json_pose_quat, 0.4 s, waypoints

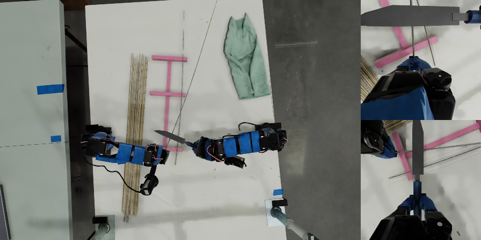R -25 -44 104, -3 31 -95, 90 -40 -16, 15. L -57 67 71, -4 -25 -97, -41 -88 24, 2. Camera 27 24 809, 6 -1 -100, -2 -100 1
{"right": {"position": [-0.025, -0.044, 0.104], "rotation": [0.142, -0.834, -0.528, -0.072], "gripper": 0.015}, "left": {"position": [-0.057, 0.067, 0.071], "rotation": [0.126, 0.969, -0.211, 0.005], "gripper": 0.002}}

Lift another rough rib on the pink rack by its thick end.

{"right": {"position": [-0.035, -0.026, 0.103], "rotation": [0.140, -0.831, -0.534, -0.069], "gripper": 0.000}, "left": {"position": [-0.057, 0.065, 0.073], "rotation": [0.132, 0.969, -0.211, 0.005], "gripper": 0.000}}
